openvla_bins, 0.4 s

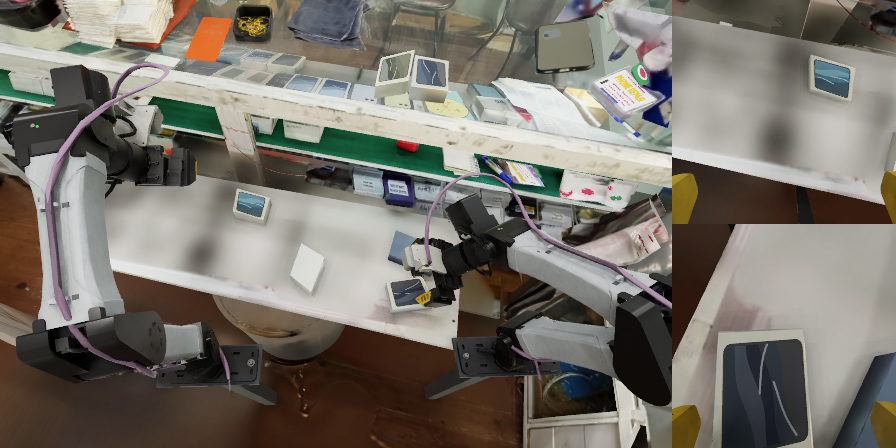R 175 117 812, -61 43 67, -11 -88 46, 84. L -315 -91 666, 1 3 100, 100 0 -1, 94. Camera 849, -1 -50 -87

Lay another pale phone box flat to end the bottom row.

128 131 129 126 128 126 226 128 128 128 128 128 128 255
